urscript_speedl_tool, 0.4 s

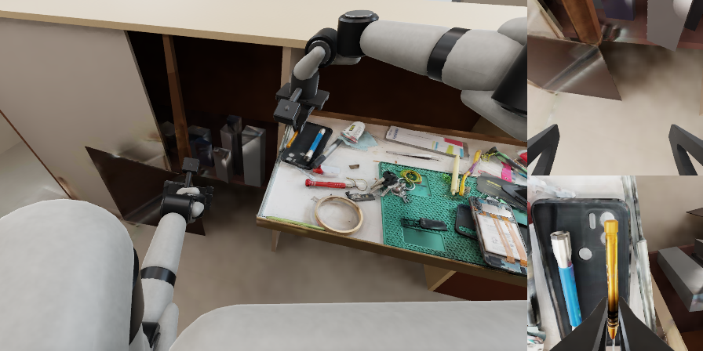R 86 364 521, -1 100 -1, -90 0 45, 8. L -222 614 531, -14 65 75, 98 21 0, 89. Base. Camera 419, 1 71 70, 100 -1 0

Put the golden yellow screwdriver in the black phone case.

speedl(in_tool([-0.017, -0.002, -0.005, 0.00, -0.03, 0.00]), a=5) # right
rq_move(255) # right
speedl(in_tool([0.000, 0.000, 0.000, 0.00, 0.00, 0.00]), a=5) # left
rq_move(3) # left
set_base([0.000, 0.000, 0.000])
